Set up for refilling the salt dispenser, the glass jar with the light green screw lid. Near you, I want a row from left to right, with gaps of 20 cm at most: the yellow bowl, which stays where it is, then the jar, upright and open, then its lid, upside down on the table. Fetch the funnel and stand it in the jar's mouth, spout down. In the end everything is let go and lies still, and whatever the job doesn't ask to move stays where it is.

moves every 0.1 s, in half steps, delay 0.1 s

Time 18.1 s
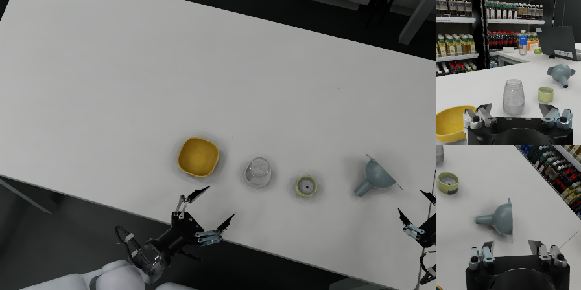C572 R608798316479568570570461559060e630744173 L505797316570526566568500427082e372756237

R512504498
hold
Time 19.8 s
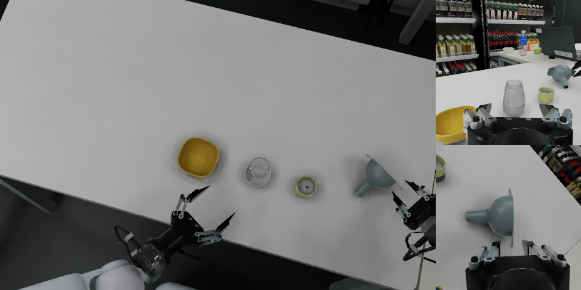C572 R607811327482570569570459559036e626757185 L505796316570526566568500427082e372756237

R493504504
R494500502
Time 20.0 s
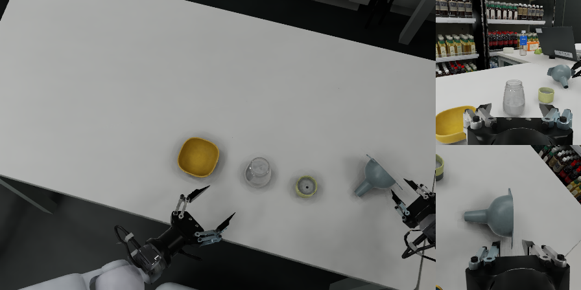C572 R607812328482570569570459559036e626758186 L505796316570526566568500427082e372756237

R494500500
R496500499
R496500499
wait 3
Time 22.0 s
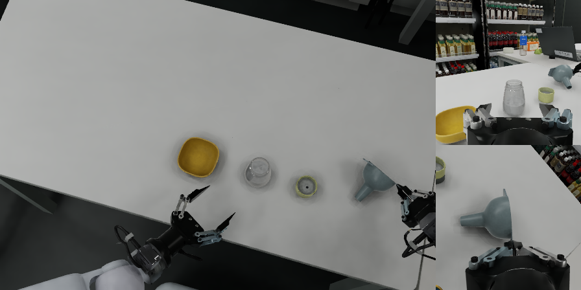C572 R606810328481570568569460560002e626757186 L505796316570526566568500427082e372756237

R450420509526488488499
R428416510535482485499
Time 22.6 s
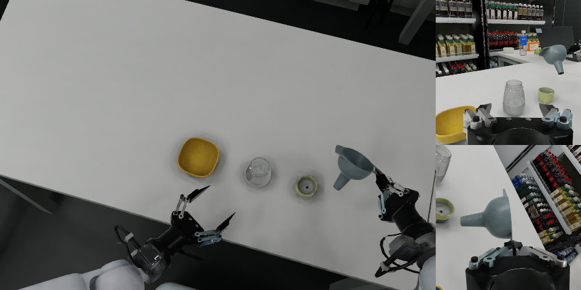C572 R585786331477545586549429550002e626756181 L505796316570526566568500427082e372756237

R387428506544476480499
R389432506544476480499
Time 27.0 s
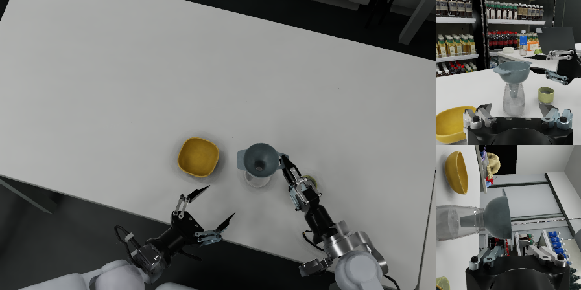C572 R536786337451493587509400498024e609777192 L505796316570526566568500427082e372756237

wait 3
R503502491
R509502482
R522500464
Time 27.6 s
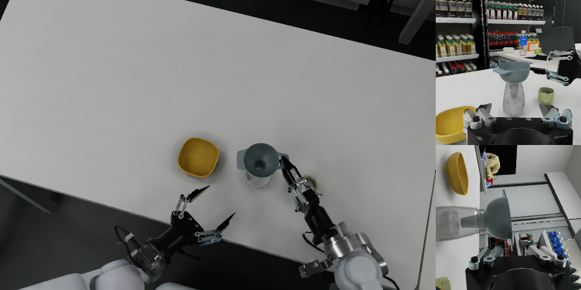C572 R536787336451493587510400498024e610776191 L505796316570526566568500427082e372756237

R532496448
R539494436
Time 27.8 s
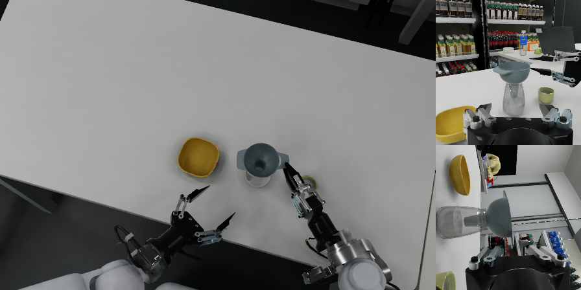C572 R538787331451493587509400498024e612774187 L505796316570526566568500427082e372756237

R539492431
R529492447
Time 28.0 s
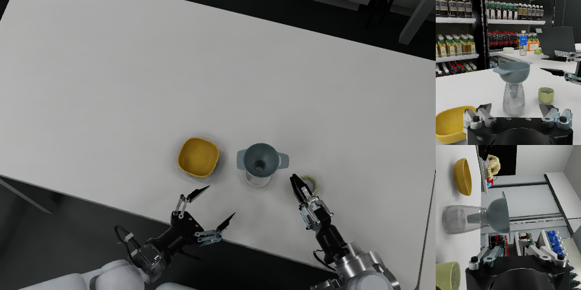C572 R542786325451493587509400498024e615770182 L505796316570526566568500427082e372756237

R520494462
R509492482
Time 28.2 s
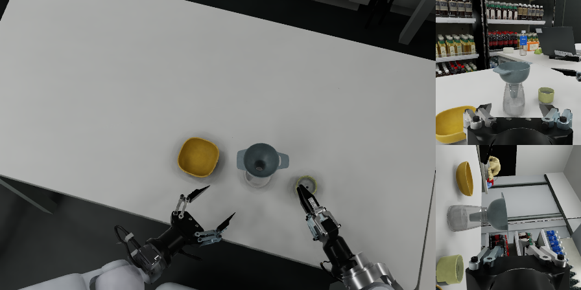C572 R545786319451494587509400498024e618766178 L505796316570526566568500427082e372756237

R505496496
R503496501
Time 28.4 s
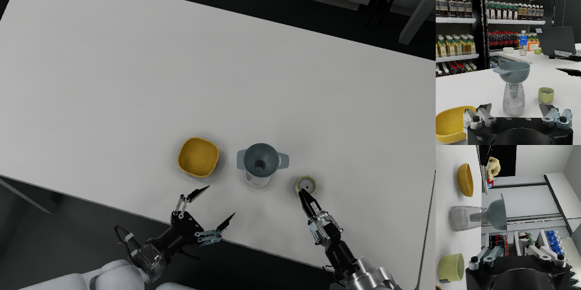C572 R546786318451494587509400498024e619764176 L505796316570526566568500427082e372756237

R503496501
R503496501
R503496501
hold
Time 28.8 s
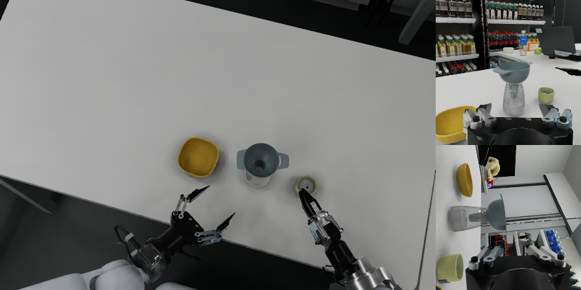C572 R546785318451493587509400498024e619764176 L505796316570526566568500427082e372756237

hold
hold
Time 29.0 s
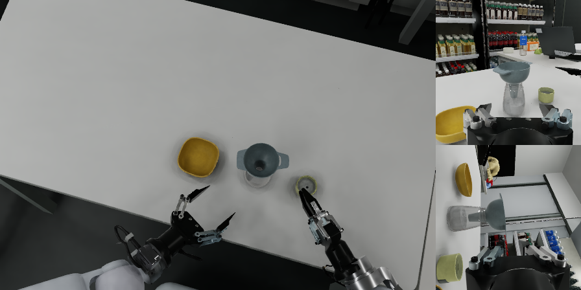C572 R546785318451493587510400498024e619764176 L505796316570526566568500427082e372756237

hold
hold
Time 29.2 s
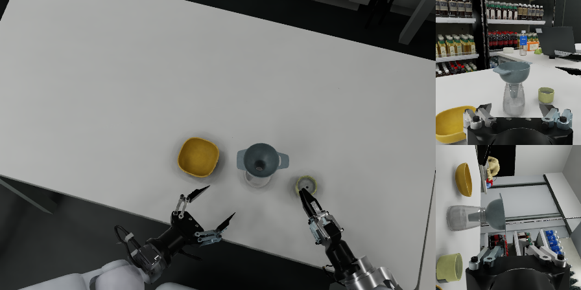C572 R546785318451493587509400498024e619764176 L505796316570526566568500427082e372756237

hold
hold
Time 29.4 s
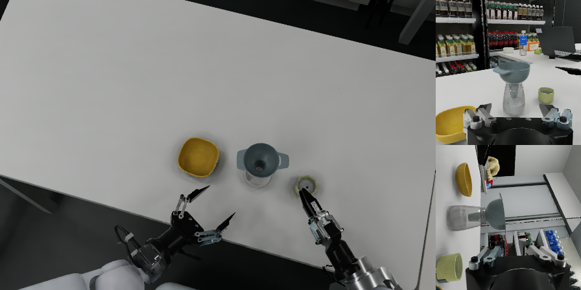C572 R546785318451493587509400498024e619764176 L505796316570526566568500427082e372756237

hold
hold
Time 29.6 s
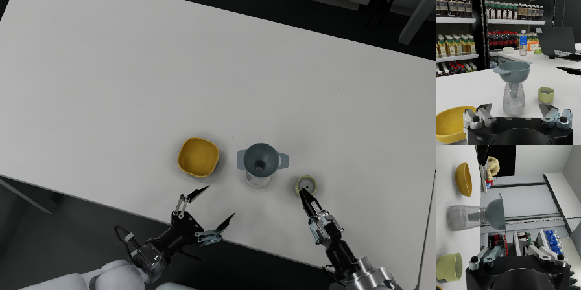C572 R546785318451493587509400498024e619764176 L505796316570526566568500427082e372756237

hold
hold
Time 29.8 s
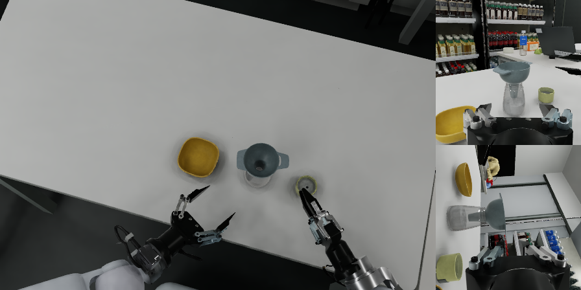C572 R546785318451493587509400498024e619764176 L505796316570526566568500427082e372756237

hold
hold
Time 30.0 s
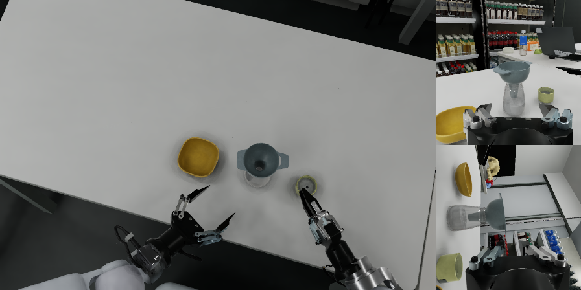C572 R546785318451493587509400498024e619764176 L505796316570526566568500427082e372756237

done
